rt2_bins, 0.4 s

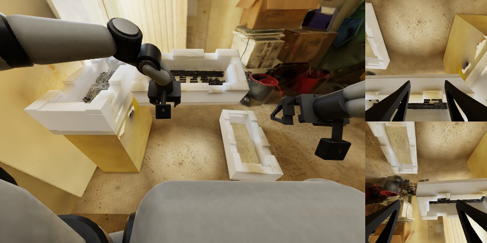R 325 -249 136, 56 3 -83, 1 100 5, 89. L 437 122 92, 29 4 -96, -4 100 2, 55. Base. Camera 62 61 386, 70 0 -72, 1 -100 0

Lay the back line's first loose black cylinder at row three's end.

0 128 128 128 128 128 128 2 128 128 128 128 128 128 96 140 128 128
